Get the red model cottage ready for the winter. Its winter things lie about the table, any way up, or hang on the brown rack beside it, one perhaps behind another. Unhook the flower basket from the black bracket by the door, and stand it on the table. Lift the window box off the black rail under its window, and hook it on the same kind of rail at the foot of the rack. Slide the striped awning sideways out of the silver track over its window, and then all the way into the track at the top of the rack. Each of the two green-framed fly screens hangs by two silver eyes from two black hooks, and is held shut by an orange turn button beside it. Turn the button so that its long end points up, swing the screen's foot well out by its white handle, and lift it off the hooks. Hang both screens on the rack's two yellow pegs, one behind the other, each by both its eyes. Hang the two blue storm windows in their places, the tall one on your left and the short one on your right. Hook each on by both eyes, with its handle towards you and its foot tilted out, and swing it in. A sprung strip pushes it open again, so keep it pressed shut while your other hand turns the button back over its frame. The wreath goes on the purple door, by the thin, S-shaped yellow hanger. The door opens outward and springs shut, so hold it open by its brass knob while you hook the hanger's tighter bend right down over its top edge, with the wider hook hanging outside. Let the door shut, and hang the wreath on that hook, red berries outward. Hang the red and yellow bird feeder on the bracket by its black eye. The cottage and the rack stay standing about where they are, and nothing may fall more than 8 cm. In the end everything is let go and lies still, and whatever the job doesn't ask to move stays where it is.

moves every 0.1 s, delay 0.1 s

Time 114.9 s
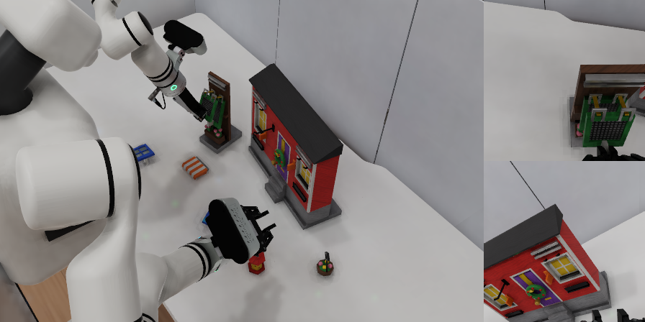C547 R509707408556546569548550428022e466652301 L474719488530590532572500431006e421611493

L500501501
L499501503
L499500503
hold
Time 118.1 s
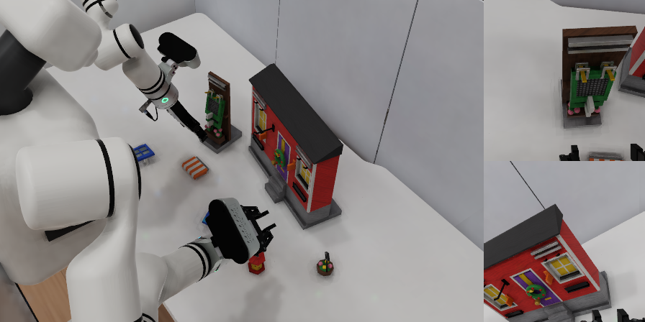C547 R509707408556546569548550428022e466652301 L470724480530591528567500426062e422615492

L490515482495504506500
L492512484495503504500
L494509488497502503500
L494509490497502503500
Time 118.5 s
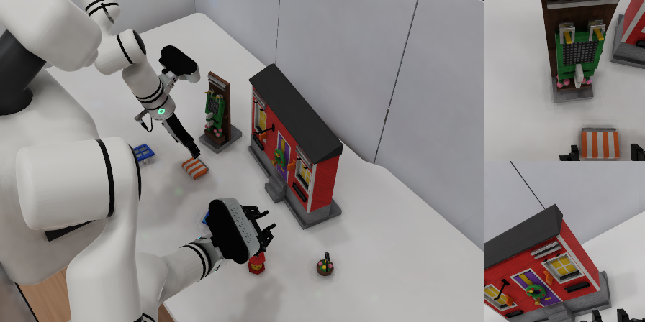C547 R509707408556546569548550428022e466652301 L466729474525595521564500423062e423617491

L497505493
L498504495499500501500
L497504495499501502500
L496505494498501502500
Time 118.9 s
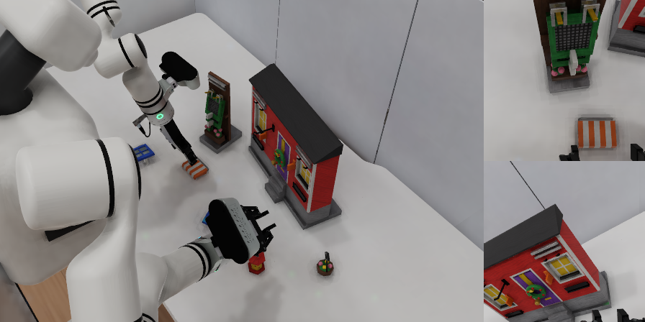C547 R509707408556546569548550428022e466652301 L464732471522596518562500422062e423618491

L498504494498501502500
L498505494
L498504495499501501500
L499502497
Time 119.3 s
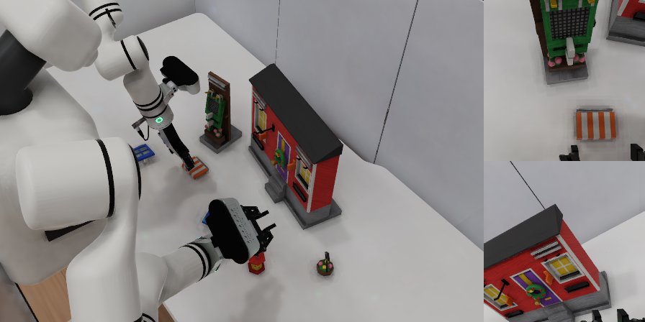C547 R509707408556546569548550428022e466652301 L463733469520597516561500421062e424618490

hold
hold
hold
L504505502
L508510506
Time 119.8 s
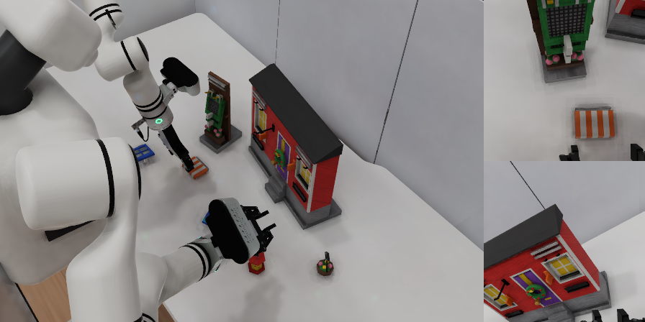C547 R509707408556546569548550428022e466652301 L463734469520597515561500420062e424619490

L510515508
L511518508499499500500
L508516505
L504512503
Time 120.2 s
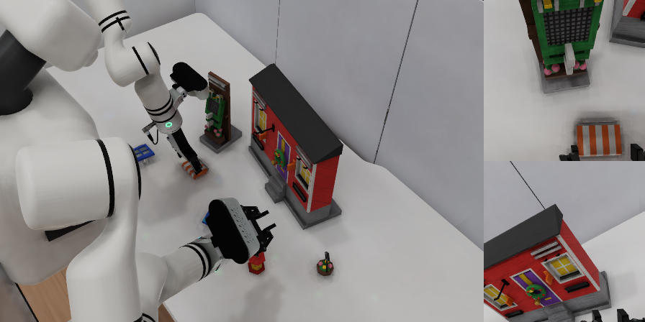C547 R509707408556546569548550428022e466652301 L467740472520597515561500421062e425622488

L502512501
L502512501
L501507500500499500495
L500502499500500500495
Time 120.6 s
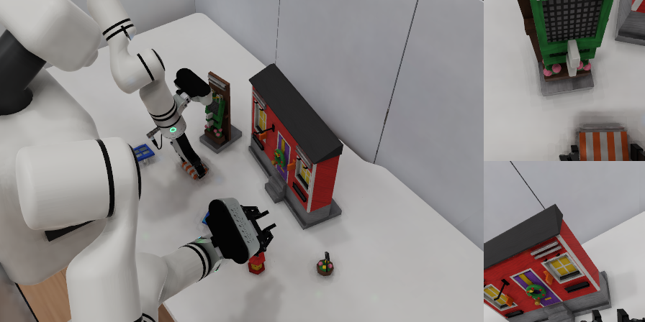C547 R509707408556546569548550428022e466652301 L468744473520597515561500421061e425625487

L500500500500500500495
L500500501500500500495
L500500501500500500495
L501500500500500500495
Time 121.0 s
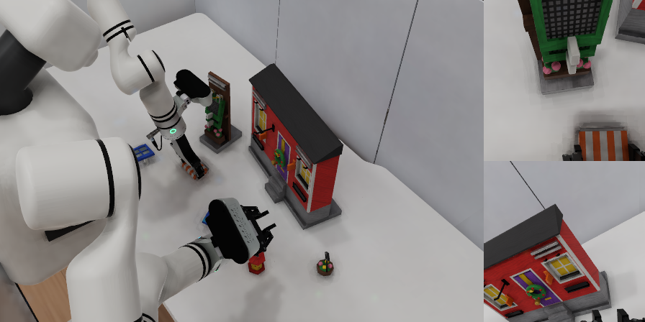C547 R509707408556546569548550428022e466652301 L468745473520597515561500421054e425626487

L501500500500500500495
L500500500500500500495
L500500500500500500495
L500492500500500500509
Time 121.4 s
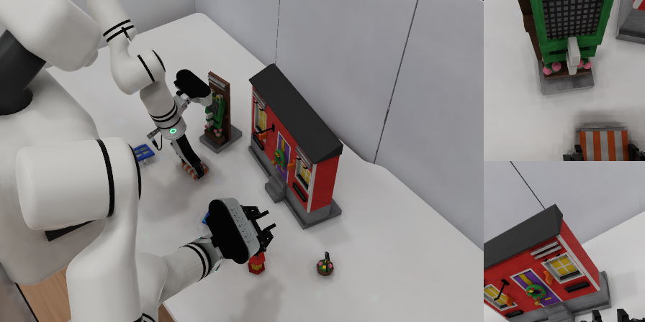C547 R509707408556546569548550428022e466652301 L468745473520597515561500421054e425625487

L500484500
L506477504502500500500
L510475508503499499500
L519465509505497495500
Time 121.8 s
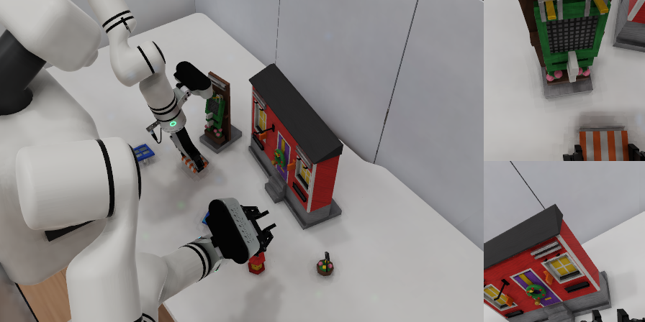C547 R509707408556546569548550428022e466652301 L469738474520597516562501421054e426621488

L523456509507495492500
L528449505508495488500
L527446503508494486500
L528449507509495487500
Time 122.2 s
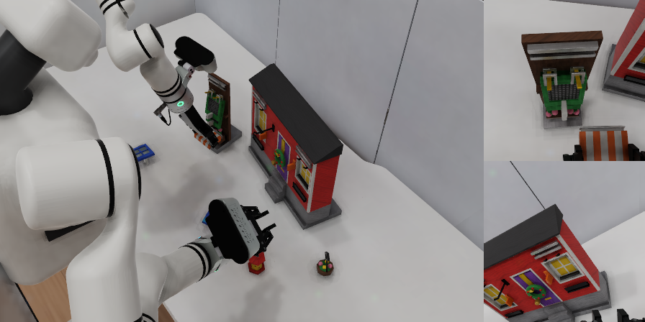C547 R509707408556546569548550428022e466652301 L478721477530592527569499427054e428612488

L530453513510496489500
L525466516509498493500
L519478515507501497500
L510490510504500499500e504490496
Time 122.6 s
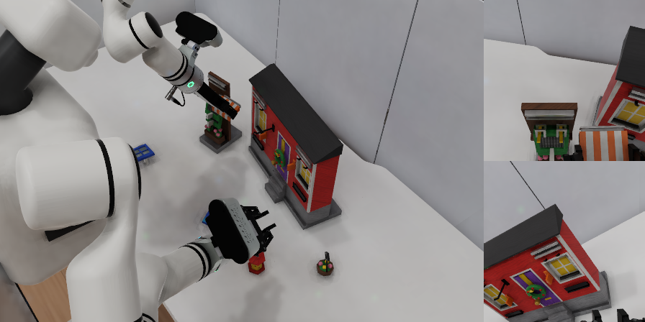C547 R509707408556546569548550428022e466652301 L489704482540583540571500430054e431606486

L503496503e503494497
hold
hold
hold
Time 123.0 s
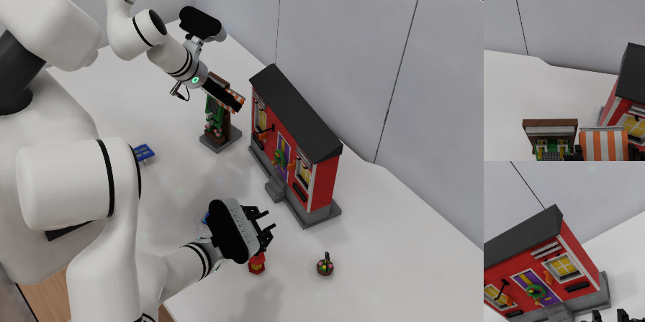C547 R509707408556546569548550428022e466652301 L490703483540582541572500431054e432605485

L498500500499501500500
L497501501
L496501504
L496500504
L496500505
